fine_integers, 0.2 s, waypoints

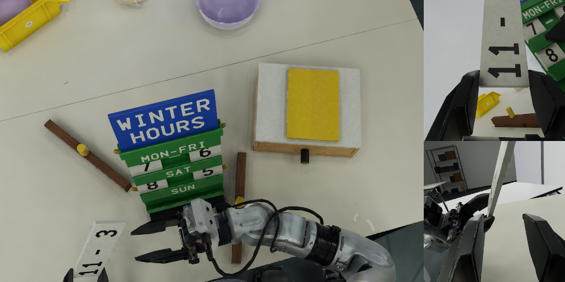R 189 89 177, 3 99 14, 99 0 -17, 35. L 169 178 159, 81 -36 46, -10 -86 -51, 42. Camera 77 9 939, 30 -8 -95, -24 -97 0
18937,8855,17674,-11888,-9738,-11620,3482,16932,17762,15889,-13510,7623,-25478,4172

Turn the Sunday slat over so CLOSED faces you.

18358,10064,18138,-11792,-8719,-10895,3586,16620,17588,16255,-14033,6176,-25732,0
